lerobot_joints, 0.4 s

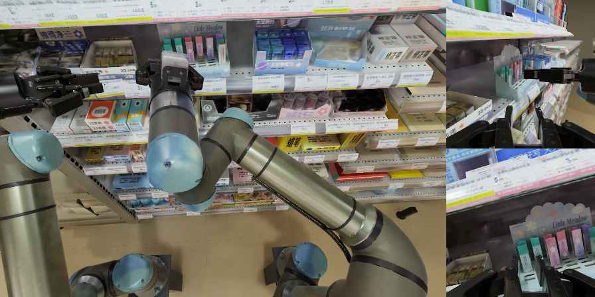R joints 145 -96 80 -155 -138 -158, 358 92 1322, 99 12 -12, 8 -97 -25, 25. L joints 100 -118 86 -110 -155 -144, 297 246 1318, 48 -84 -26, -87 -50 0, 30. Camera -92 -3 1625, 56 -3 -83, -6 -100 -1
{"right_j1.pos": 145.3, "right_j2.pos": -95.7, "right_j3.pos": 79.9, "right_j4.pos": -154.7, "right_j5.pos": -137.7, "right_j6.pos": -157.7, "right_grip.pos": 29, "left_j1.pos": 99.8, "left_j2.pos": -118.4, "left_j3.pos": 85.9, "left_j4.pos": -110.2, "left_j5.pos": -154.7, "left_j6.pos": -144.1, "left_grip.pos": 35}

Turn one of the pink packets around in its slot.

{"right_j1.pos": 143.7, "right_j2.pos": -99.1, "right_j3.pos": 86.0, "right_j4.pos": -161.7, "right_j5.pos": -134.6, "right_j6.pos": -108.3, "right_grip.pos": 29, "left_j1.pos": 99.8, "left_j2.pos": -118.4, "left_j3.pos": 85.9, "left_j4.pos": -110.2, "left_j5.pos": -154.7, "left_j6.pos": -144.1, "left_grip.pos": 34}
